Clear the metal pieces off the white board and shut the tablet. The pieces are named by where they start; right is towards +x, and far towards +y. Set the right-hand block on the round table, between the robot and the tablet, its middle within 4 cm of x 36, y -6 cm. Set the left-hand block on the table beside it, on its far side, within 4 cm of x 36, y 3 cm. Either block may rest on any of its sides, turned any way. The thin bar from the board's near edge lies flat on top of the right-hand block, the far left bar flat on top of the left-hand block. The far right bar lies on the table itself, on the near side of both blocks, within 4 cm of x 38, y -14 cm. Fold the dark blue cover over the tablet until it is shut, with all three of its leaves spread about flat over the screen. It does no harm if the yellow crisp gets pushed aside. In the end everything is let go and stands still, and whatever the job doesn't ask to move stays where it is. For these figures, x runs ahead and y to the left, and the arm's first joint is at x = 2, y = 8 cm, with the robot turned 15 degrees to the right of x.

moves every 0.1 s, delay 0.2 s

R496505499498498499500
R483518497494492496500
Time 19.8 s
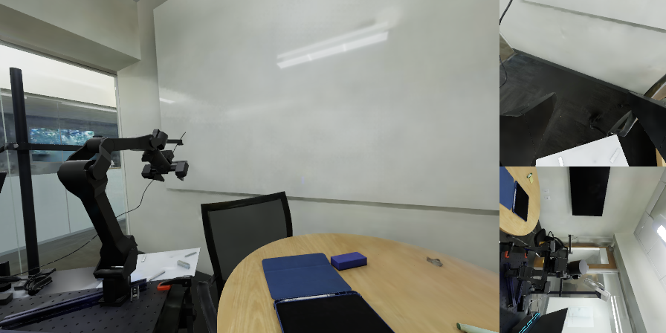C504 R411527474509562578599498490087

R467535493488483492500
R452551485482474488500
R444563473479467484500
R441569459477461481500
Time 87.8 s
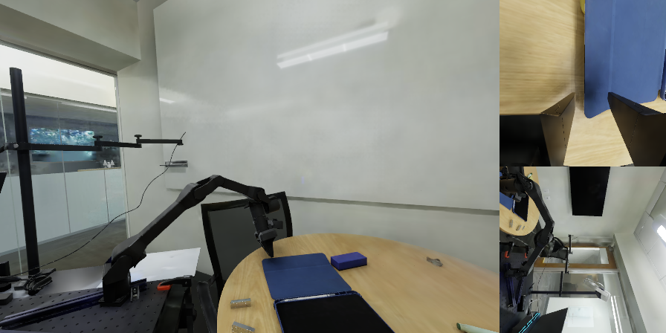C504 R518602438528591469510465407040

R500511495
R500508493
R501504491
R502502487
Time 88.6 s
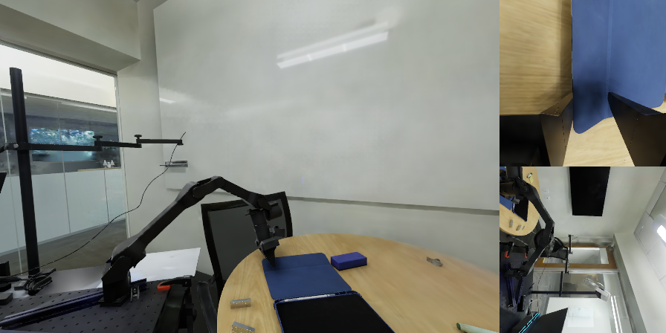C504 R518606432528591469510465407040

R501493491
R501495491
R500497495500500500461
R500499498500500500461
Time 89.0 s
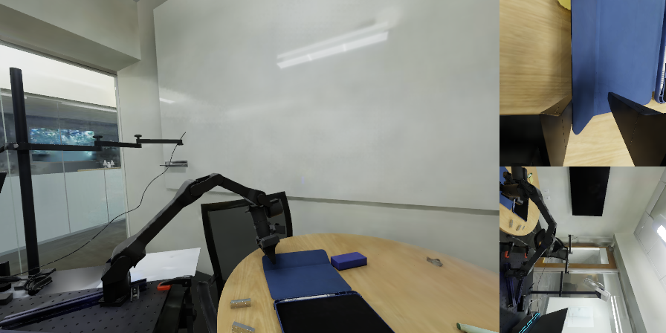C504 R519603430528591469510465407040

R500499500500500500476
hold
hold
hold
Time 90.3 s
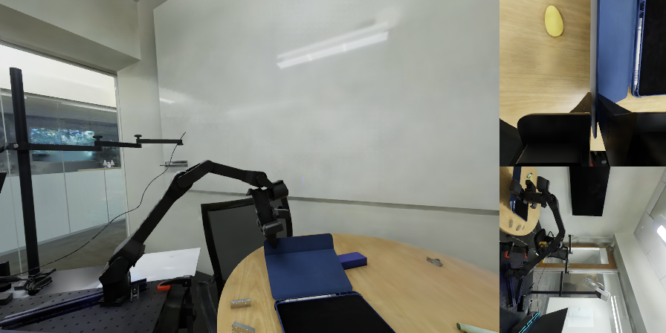C504 R520582421526596487510484402002

R502479474509500501499
R501492493503500500499
R500498504
R500498502
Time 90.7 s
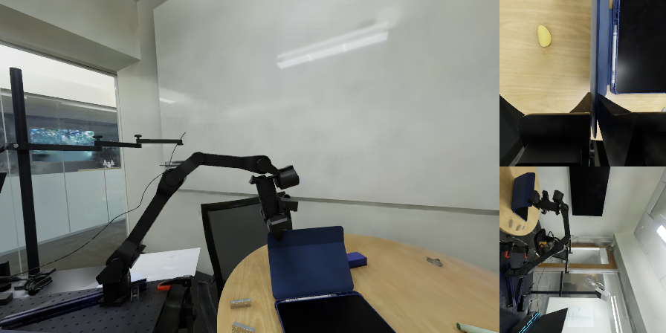C504 R522571407524597502509499400002

hold
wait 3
R500497495502500500499
R501495489503500500499
R501494485504500500499
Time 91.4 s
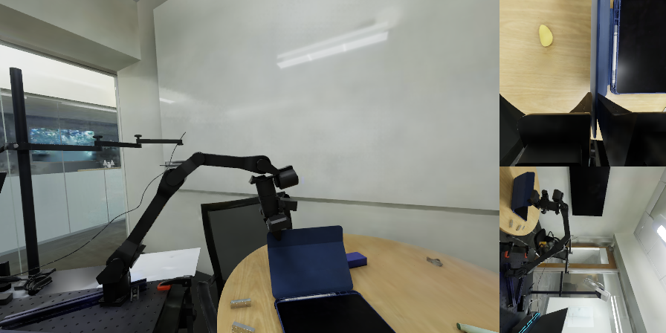C504 R522570408524597502510500400002

R501495486504500500499
R502495487504500500499
R501496486504500501499
R502495486504500500499
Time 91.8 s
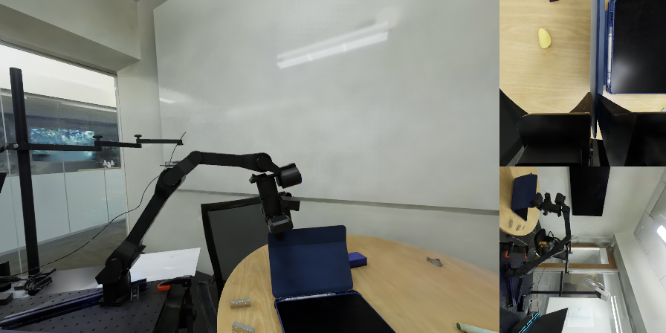C504 R522568403524597507509505401002

R501495486504500500499
R501497492
R501498491
R501500489502500501499
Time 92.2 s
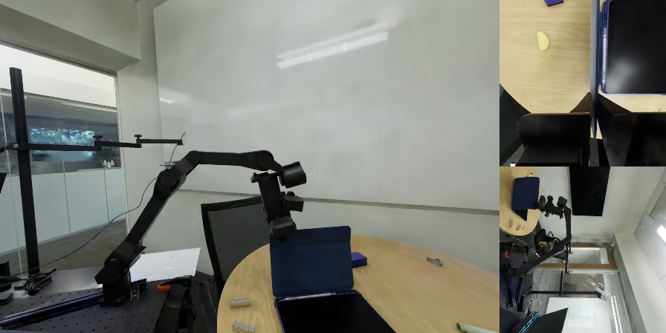C504 R523566397523596513509511401002

R502499485
R501499484502500500499
R501499486502500500499
R501499486503500500499
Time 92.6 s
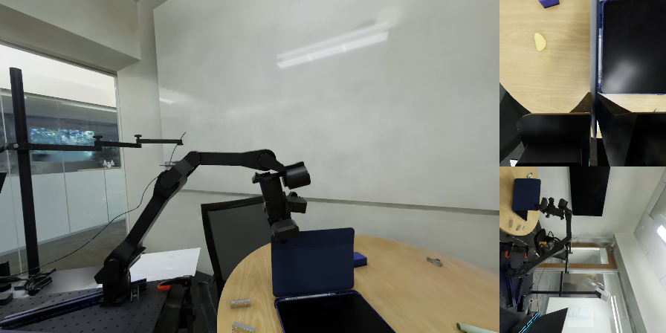C504 R523566393523596515509513401002

R502499485
R501499484503500501499
R501499490
R501501490
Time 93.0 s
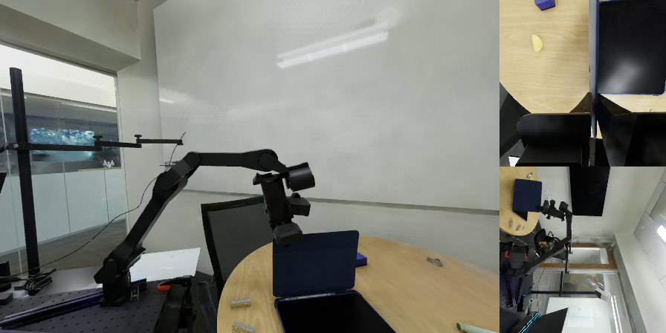C504 R524565387523596519509517402002

R501503489
R501503485
R501504484
R501504485
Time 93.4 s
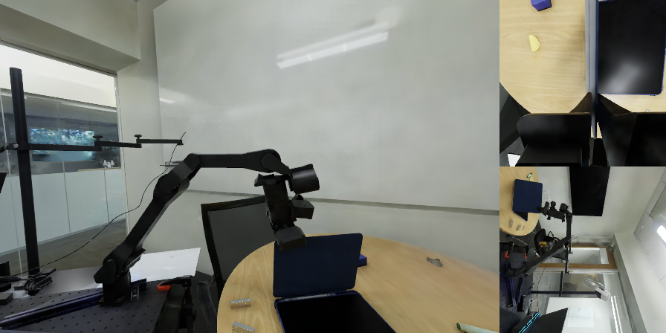C504 R524566383522595520509519402002

R501504485
R501504485
R501504484
R501503490
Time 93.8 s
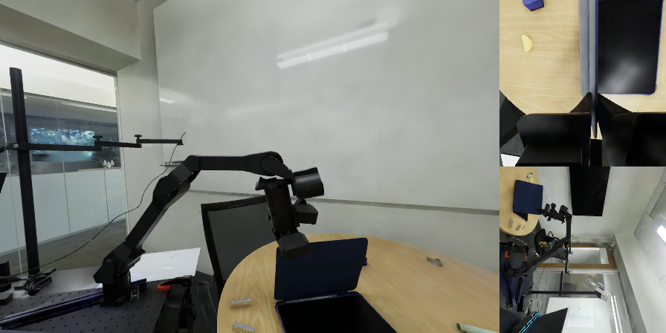C504 R525567377522595520510519402002

R501505491
R501507490
R500510487
R501510486
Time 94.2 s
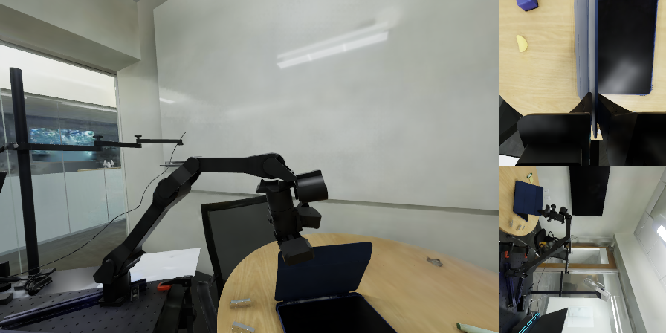C504 R526568373523595520510519402002

R501511487
R500511488
R500511488
R500511488
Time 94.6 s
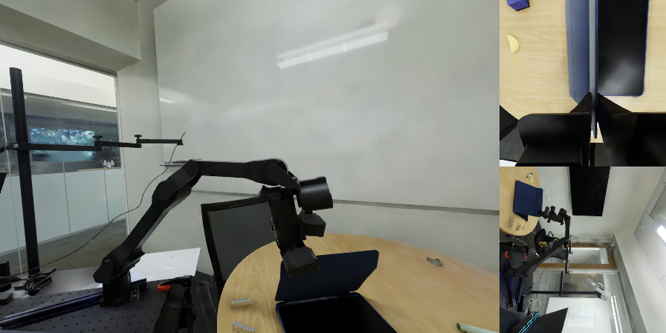C504 R526571368524595520510518402002

R500508492
R499510493
R500512492
R500515491
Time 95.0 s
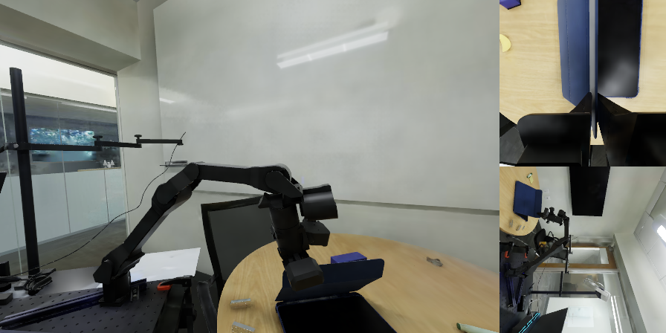C504 R527574364523595520510519402002

R500515491
R500515492
R500515492
R499515492
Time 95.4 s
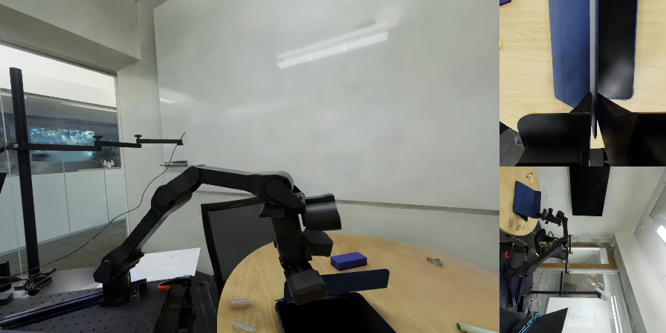C504 R527578360524595520509518402002

R500515492
R499511495
R499511497
R499514497
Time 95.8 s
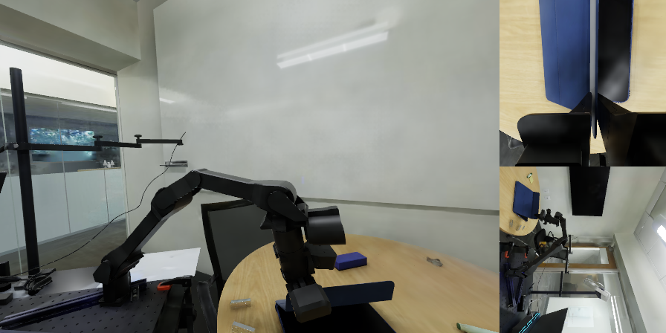C504 R527583357524595520509519402002

R499517496
R499518496
R500517497
R500517497
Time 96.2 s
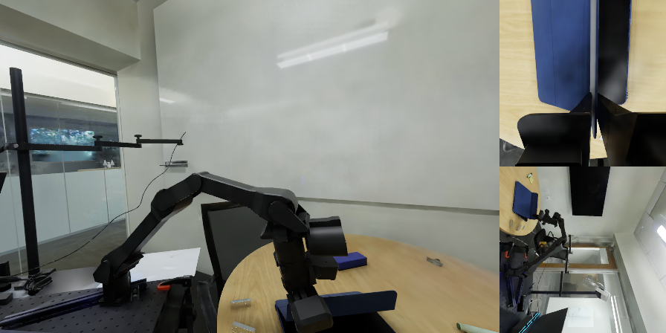C504 R527587355524595520509518402002

R499518496
R499517497
R498512499
R498506500500500501514
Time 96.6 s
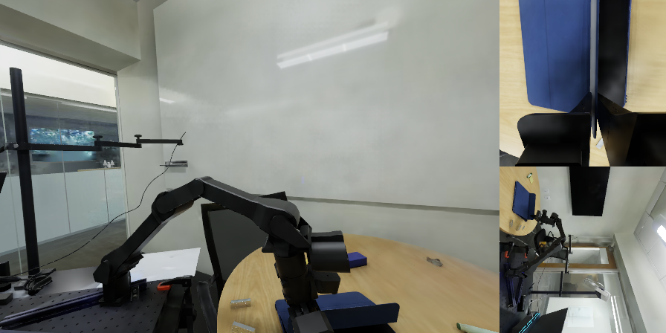C504 R527593353523595520509519402002

R498503500500500501511
R499502500500500500510
R499502500
R499502500
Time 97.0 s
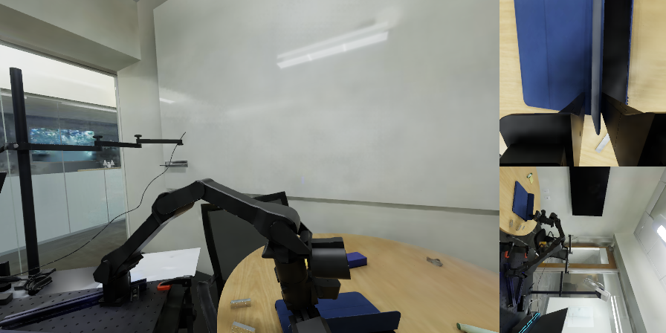C504 R527595353523595520509519402013

hold
hold
hold
R500501494500500500523
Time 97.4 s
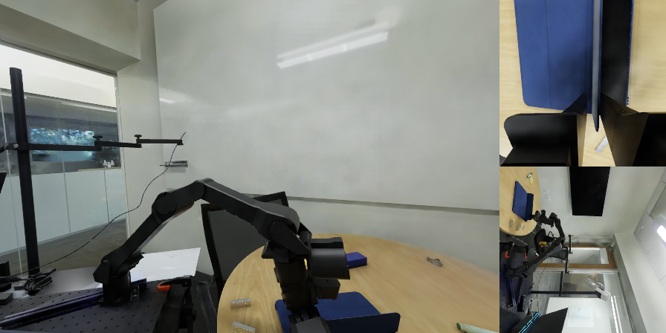C504 R527595353523595520509519402012

R499503488500500500523
R499503486500500500511
R499503491
R500503492
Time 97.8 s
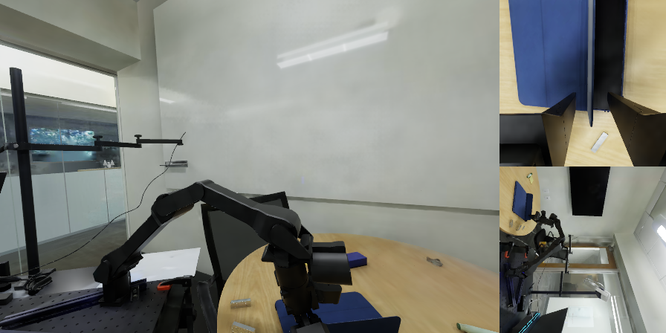C504 R527596350523595520509519402037

R502503492
R501504490
R501503493
R501504495
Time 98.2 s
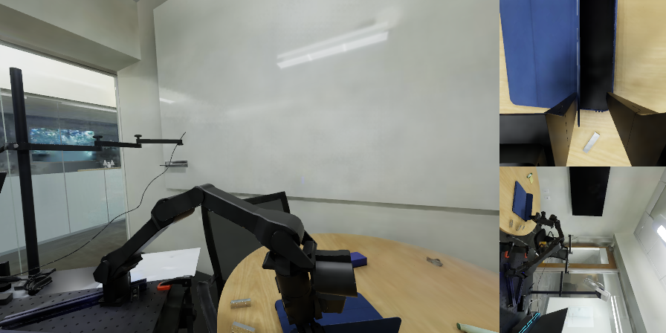C504 R527597347523595521509519402035

R501506495
R500506495
R500505495
R501504496
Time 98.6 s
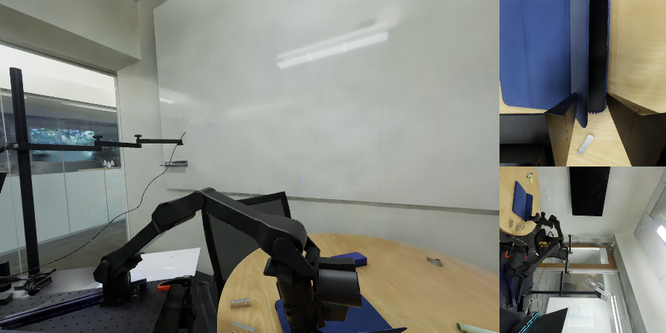C504 R527599345523595521509519402035

R501504497
R500505498
R500505499
R500505498
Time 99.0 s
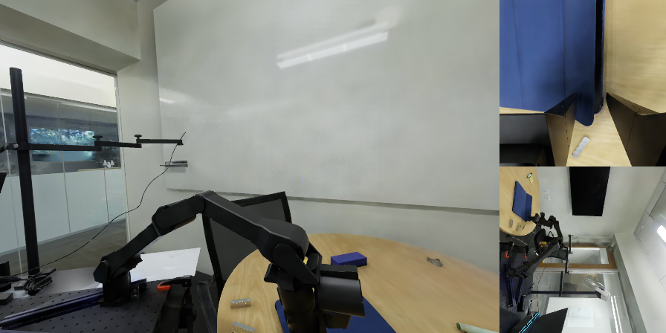C504 R527601343523595521509519402035

R500504499
R501504499
R500505499
R500505499
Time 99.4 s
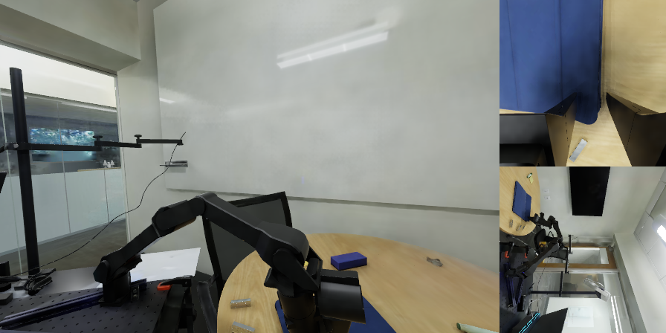C504 R527603342523595521509519402035

R501505500
R501505500
R500505500
R500504501
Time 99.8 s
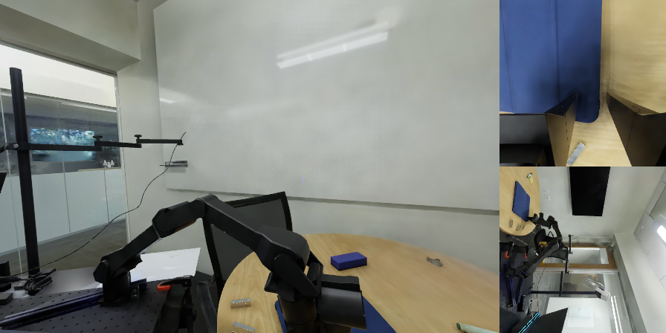C504 R527604342523595521509519402035

R499503500
R500502500
hold
hold
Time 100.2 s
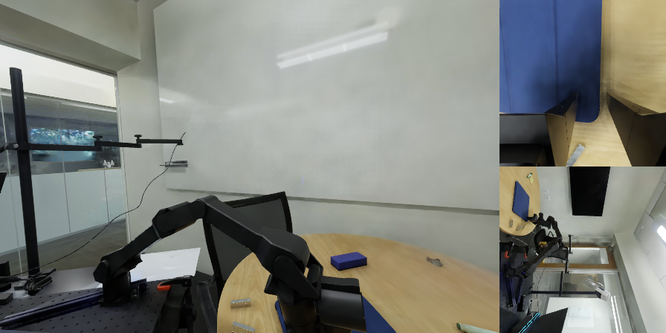C504 R527605342523595521509519402035

R500491500
R500481500
R486466505
R472455511
R465452513
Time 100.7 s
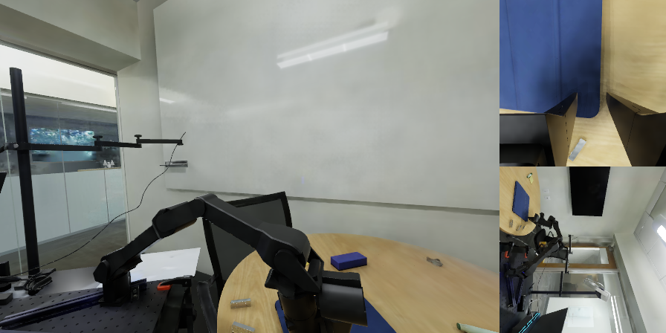C504 R527600342523595521509520402035

R464452513
R479471508
R493490503
hold
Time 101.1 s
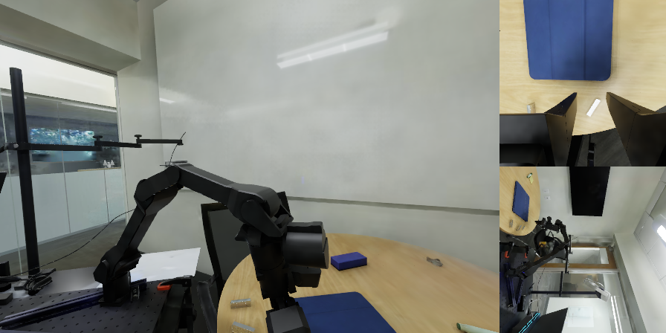C504 R515582346523595521509519402035

hold
hold
hold
hold
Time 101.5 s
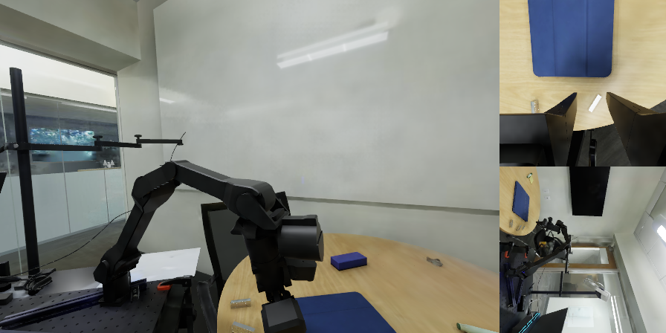C504 R514581347523595521509519402035

hold
hold
hold
hold
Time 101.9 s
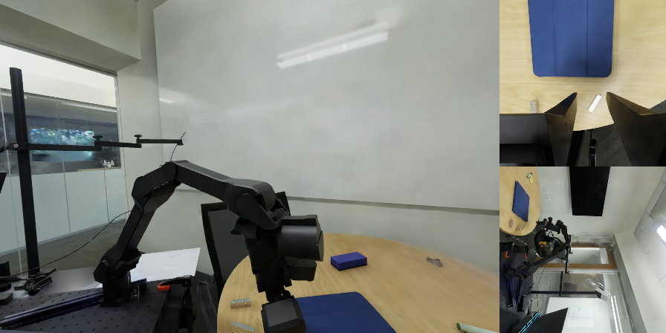C504 R514581347523595521509519402035

hold
hold
hold
hold
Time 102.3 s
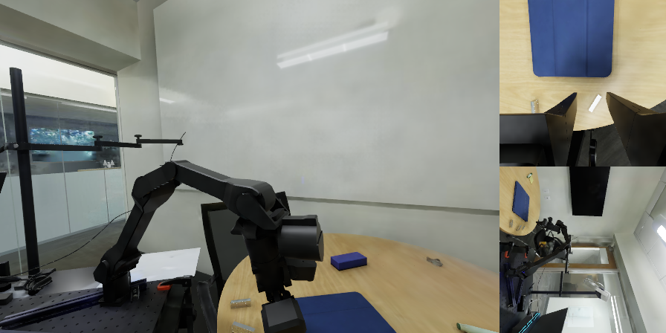C504 R514581347523595521509519402035

hold
hold
hold
hold
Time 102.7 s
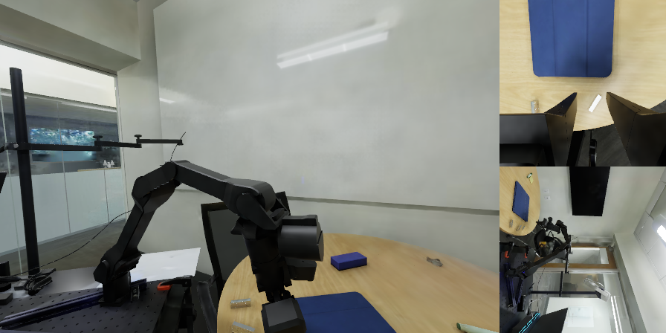C504 R514581347523595521509519402035

done
